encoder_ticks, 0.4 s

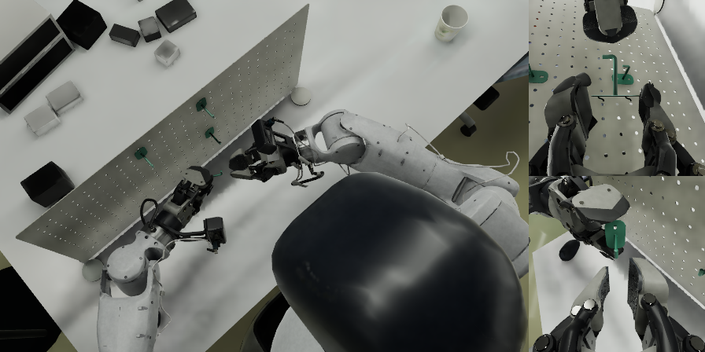R joints -80 -52 71 -104 -35 -34 24, 424 -81 216, 47 87 -17, 83 -49 -26, 18. L joints 47 -56 -33 -84 129 -5 35, 452 -21 212, 23 -95 -19, -24 13 -96, 45. Camera 140 91 1248, 21 -20 -96, -68 -73 0
1136,1457,2859,859,1652,1663,2323,18,2578,1406,1674,1097,3518,1993,2448,45

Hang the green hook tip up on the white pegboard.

1142,1460,2856,865,1653,1656,2324,18,2570,1398,1676,1113,3525,2006,2461,25
